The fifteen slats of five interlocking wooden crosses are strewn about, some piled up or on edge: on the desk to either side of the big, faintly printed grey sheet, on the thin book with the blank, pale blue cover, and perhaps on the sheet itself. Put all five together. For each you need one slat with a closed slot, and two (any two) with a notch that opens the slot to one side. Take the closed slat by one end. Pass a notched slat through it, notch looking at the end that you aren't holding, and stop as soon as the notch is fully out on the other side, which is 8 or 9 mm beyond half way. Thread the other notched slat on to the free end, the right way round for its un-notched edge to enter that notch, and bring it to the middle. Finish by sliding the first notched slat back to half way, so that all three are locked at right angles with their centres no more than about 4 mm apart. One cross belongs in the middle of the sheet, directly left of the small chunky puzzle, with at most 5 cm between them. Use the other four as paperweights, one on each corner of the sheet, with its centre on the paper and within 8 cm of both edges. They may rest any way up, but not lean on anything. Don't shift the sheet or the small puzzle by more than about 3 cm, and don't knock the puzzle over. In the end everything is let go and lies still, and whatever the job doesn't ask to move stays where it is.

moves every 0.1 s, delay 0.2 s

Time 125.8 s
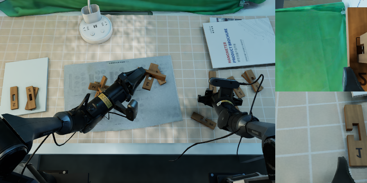C567 R570707335507569572600499491044 L502668333576505565496600497024

hold
hold
R501506505
R502510509499499500500
R502509511
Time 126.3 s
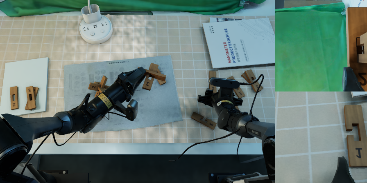C567 R570707335507569572600499491044 L503668333576505565496600497024

R501506512
R500505511
R500504510
R500504510
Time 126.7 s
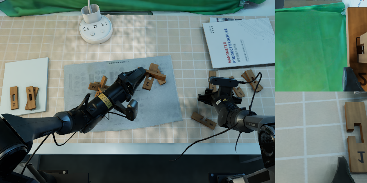C567 R571711338507570571600498492044 L503668333576505565496600497024

R500502508
R500502507
R500502507
R500502506
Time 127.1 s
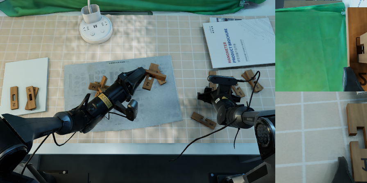C567 R571713340507570571600498492044 L503668333576505565496600497024

R500501505
R499501503
hold
hold
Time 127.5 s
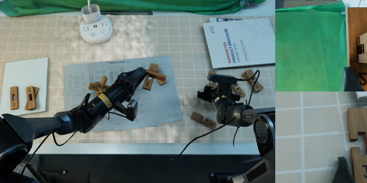C567 R571713341507569572600499492044 L503668333576505565496600497024

hold
hold
R500501500500500500460
R500501499500500500460
R500502499499500500472
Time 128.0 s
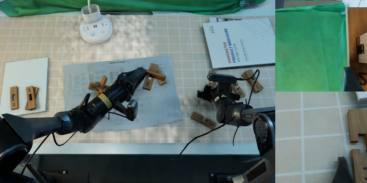C567 R571713342507569572600499492029 L503668333576505565496600497024

R500501498499500500477
R500501498499500500477
R500501499499500500477
R500501499
R500501499
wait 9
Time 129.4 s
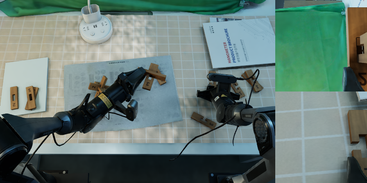C567 R571713342507569572600499492024 L503668333576505565496600497024

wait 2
R501493499
R503486499500501500490
R502475498500505504490
R501467498500508508490
R498467499501513516490
R495471498501517521490
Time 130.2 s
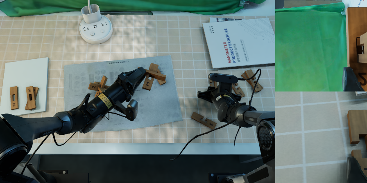C567 R571710339506573568599502489024 L503668333576505565496600497024

R493480495499522526490
R492484493498526530490
R491485493497529533490
R489485493496530533490
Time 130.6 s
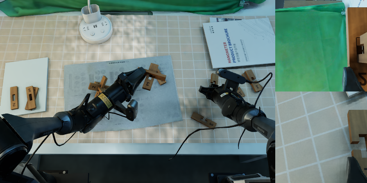C567 R568705335501577564593522471024 L503668333576505565496600497024

R487483493496529533490
R485482493495529534490
R483480494495529534490
R481479495494528534490
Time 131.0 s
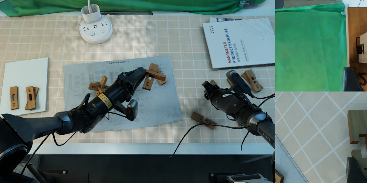C567 R562703329489582557561551439024 L503668333576505565496600497024

R480477495493528534490
R479475495492527534490
R478472494491526534490
R477470495490525534490
